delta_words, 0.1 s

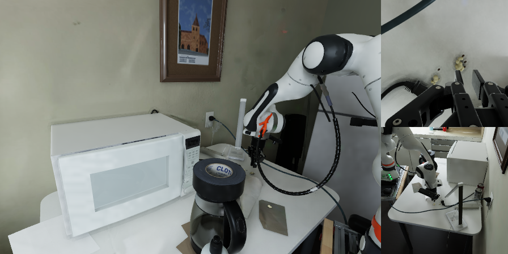R 371 491 919, -4 100 -1, 27 0 -96, 20. Camera 551, 1 30 95, 100 -4 0

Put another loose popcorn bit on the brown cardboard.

R left 2 down 20 away 2 tipaway 0 open 11
